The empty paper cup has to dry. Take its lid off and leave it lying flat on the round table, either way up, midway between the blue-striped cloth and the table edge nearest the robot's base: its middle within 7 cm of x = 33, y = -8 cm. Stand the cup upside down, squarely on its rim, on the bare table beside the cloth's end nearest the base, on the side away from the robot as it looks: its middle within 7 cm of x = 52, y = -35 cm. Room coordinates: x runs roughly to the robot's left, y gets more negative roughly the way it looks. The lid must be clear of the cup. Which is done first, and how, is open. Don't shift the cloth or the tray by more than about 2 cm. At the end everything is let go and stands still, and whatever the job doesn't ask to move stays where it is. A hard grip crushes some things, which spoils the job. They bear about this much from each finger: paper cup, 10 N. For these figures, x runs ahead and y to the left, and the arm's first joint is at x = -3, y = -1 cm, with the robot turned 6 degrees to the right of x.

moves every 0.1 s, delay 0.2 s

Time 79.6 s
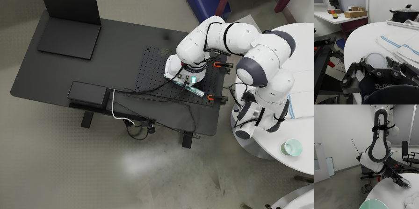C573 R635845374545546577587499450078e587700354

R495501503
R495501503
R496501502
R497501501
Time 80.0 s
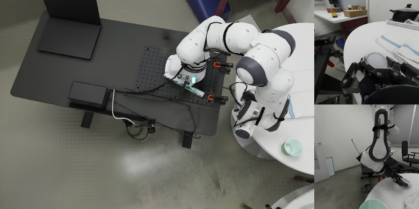C573 R635845375545548576586499450078e587699355

R498501500
R498501500
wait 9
R499501500500500500514
R499501500500500500512
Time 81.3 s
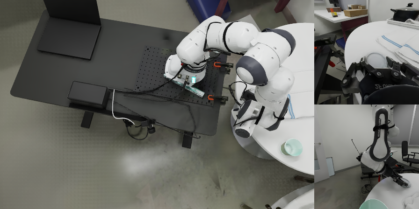C573 R634845375544548576587499450078e587699355

R499501500500500500512
R500499500501500499505
R504496499
R505496498
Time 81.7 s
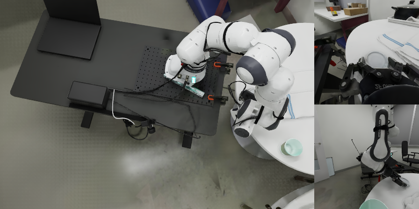C573 R632847376543550575587500450089e587699355

R502489491
R498482485
R495473473502502498500
R492465463503504497500
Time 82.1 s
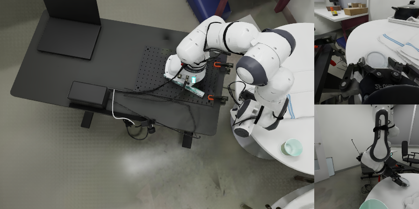C573 R632847375543550575587500450089e587699355

R499463449506510495500
R505464439509515494500
R510469431511520493500
R512474428512522492500
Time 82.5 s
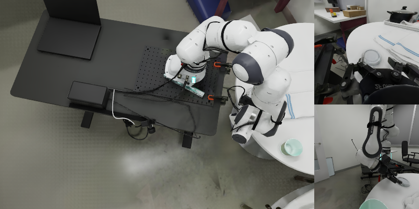C573 R631839362551546573583497444089e582697353

R516478427513523491500
R519482427514523491500
R520487427514522490500
R521490426514521489500
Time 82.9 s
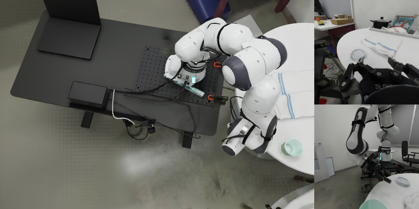C573 R633832344567537565571496429089e576698348

R522495425514520488500
R523500423514518486500
R525506423513516485500
R526511422513514483500
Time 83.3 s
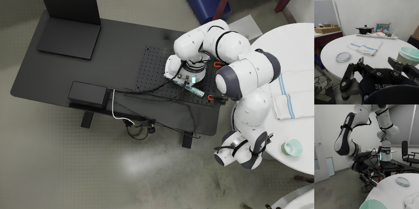C573 R639829320584522550551497414089e572707339

R530513430511511485500
R533514438510508487500
R532511455507505491500
R530507467506502494500
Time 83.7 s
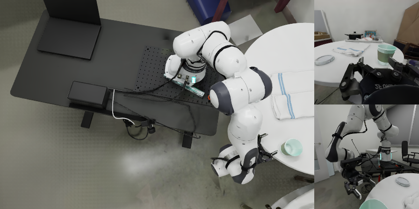C573 R646833300592507539540498408089e570721331

R521502478505501495500
R512498484504501496500
R506496488504501497500
R503495490504502497500
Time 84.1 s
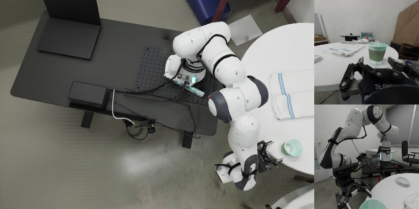C573 R652836295592504539539498408089e571730328

R502494492504502497500
R502494492504502497500
R501495493504501498500
R500497495503501498500
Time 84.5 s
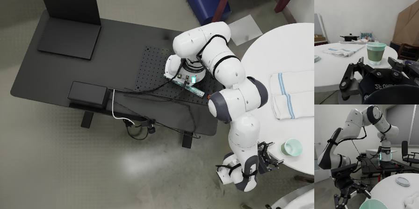C573 R653835294592503538539499408089e571731327

R500498497
hold
hold
hold
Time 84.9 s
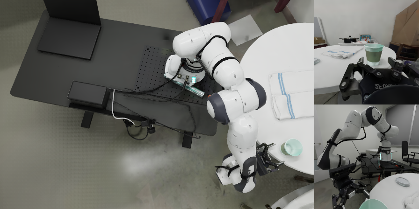C573 R653834292593500537537501407089e569732326

hold
hold
hold
hold
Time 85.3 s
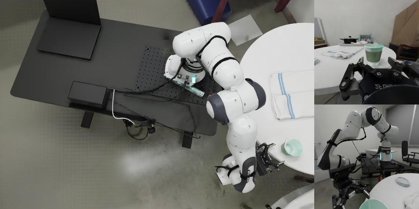C573 R653834292593499537537501407089e569733326

R509502504
R517504508
R527506512
R534509514
R535511514498500503500
R532510513498500503500
R526509509498500503500
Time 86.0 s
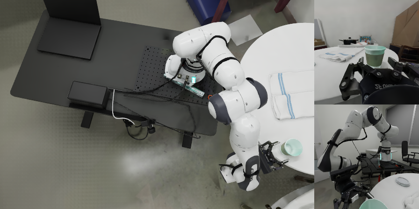C573 R660834295593497538538501407089e571733327

R520508506498500503500
R512508502498501503500
R506508500498501503500
R503508499498501503500
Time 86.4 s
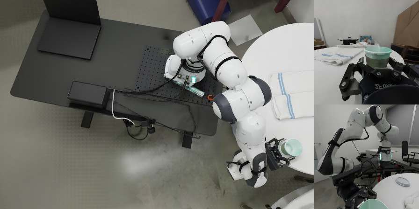C573 R668834299592498538538501408089e575733328

R502508499498501502500
R502508499
R502508499
R502507500
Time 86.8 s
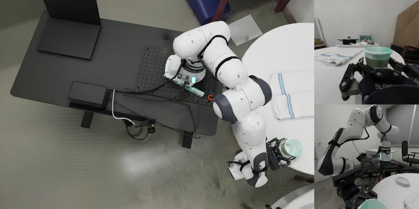C573 R668834298593498538538501407089e575733329

R502505501
R502503501
hold
hold
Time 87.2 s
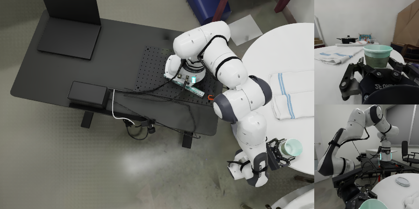C573 R668836298593500537537501407089e576734329

hold
hold
hold
R499500500500500500485
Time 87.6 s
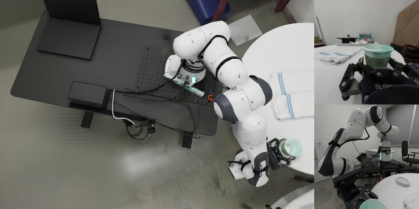C573 R669836298593500537537500407089e576734329

R499499500500500500485
R499499500500500500487
hold
hold
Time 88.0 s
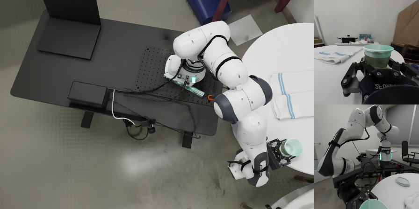C573 R669836298593500537537500407074e576734329

hold
R499491500
R499482500
R499478501489500496500
R499475502478499492500
R498473505465499486500
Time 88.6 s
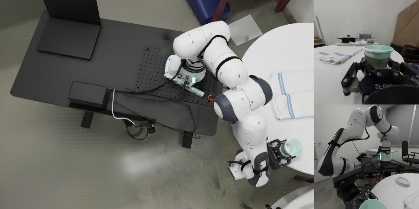C573 R669836298593500537537498407074e576733329

R497472509456500483500
R496472512448500479500
R496472513444500478500
R497474513441500477500
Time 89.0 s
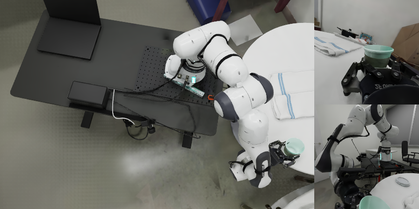C573 R669830297593500538535460415074e576730330

R497477513440500476500
R498481513440500476500
R498484513440500476500
R498489513439500475500
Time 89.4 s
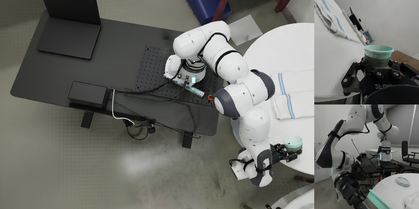C573 R669825298593500538518412457074e575725331

R498492512439500475500
R499495511439500475500
R499498509439500475500
R499502508439500475500
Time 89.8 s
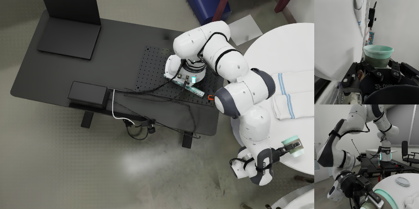C573 R669825300593501538490404527074e575724331

R500507507439499475500
R500511506442499476500
R500515505446499477500
R501516503454499480500
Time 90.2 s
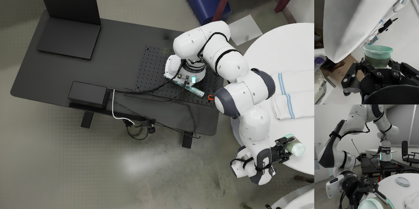C573 R668826301593502537472437572074e575724331

R501516502461499483500
R502513500471499487500
R502510500478499490500
R502510500486499493500
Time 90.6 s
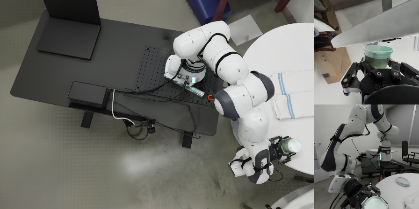C573 R668832302593502537464482592074e576728330

R502511500492499495500
R502510500496499497500
R502509500498499497500
R501505500499498498500
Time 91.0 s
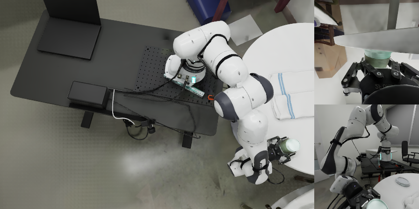C573 R668835301593502537464497593074e576731329

hold
hold
R501498501
R501497502
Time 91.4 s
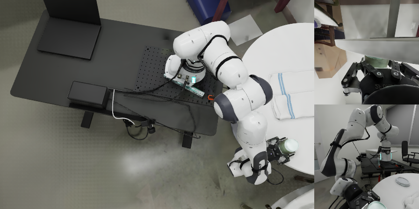C573 R668838301593502536464498593074e576733329

R500498503
R500498504
R499499504
R499500503
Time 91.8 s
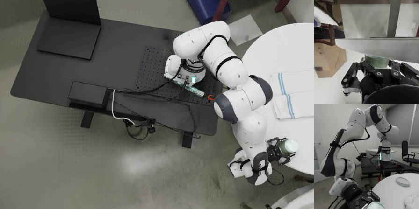C573 R669837301593501537463499593074e576734329

hold
hold
hold
hold
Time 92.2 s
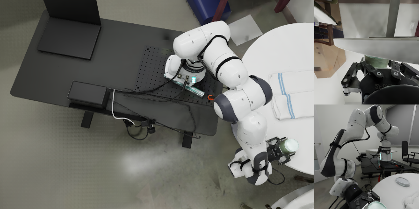C573 R669837302592501538462499592074e576734329

R500500500499501500516
R500500500500501500516
R500500500500501500513
R500500499
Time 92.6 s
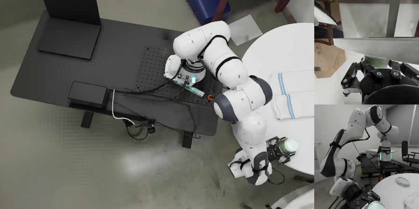C573 R669837302592501538462499592086e576734329

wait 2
R494497497
R488494495
R478489491
R470484488
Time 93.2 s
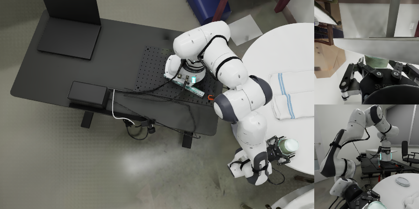C573 R668837301592501538462499592089e575734328

R463476487
R460469487
R465467491
R471469495
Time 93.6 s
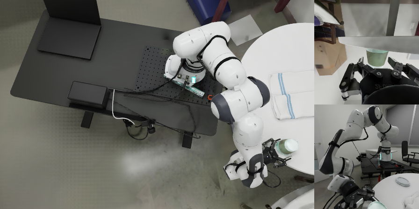C573 R662835297593500537463500593089e573733328

R481476500
R489484504502499502500
R494489506502499502500
R495492507502499502500
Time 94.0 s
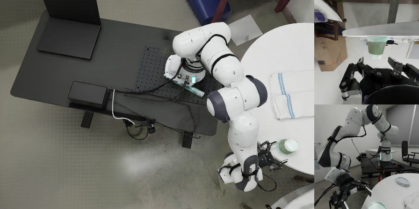C573 R654829293593500537463502593089e569728327

R496492506502499502500
R496492505502499502500
R496492504
R497494502
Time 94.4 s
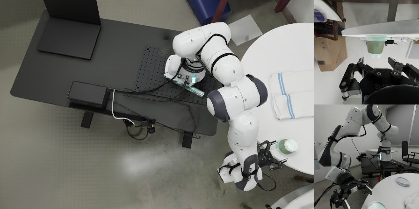C573 R654828294593500537463501593089e569727328

R498497501
hold
hold
R501503500
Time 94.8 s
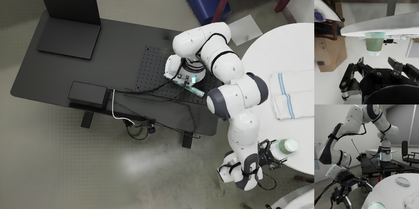C573 R653826295593500537463500593089e568724328

R501503499
R501502499
R501502499
R501502499
R501502499
R501502499
R501502499
R501502499
R501502499
R501502499
R501502498
R501502498
R501502498
R501502498
R501502499
hold
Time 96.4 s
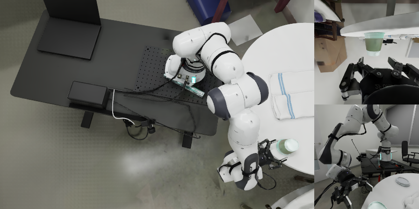C573 R653826295593501538462499593089e568724329

hold
hold
hold
hold
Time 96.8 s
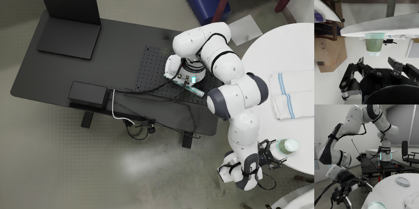C573 R653826295593501538462499593089e568724328

done
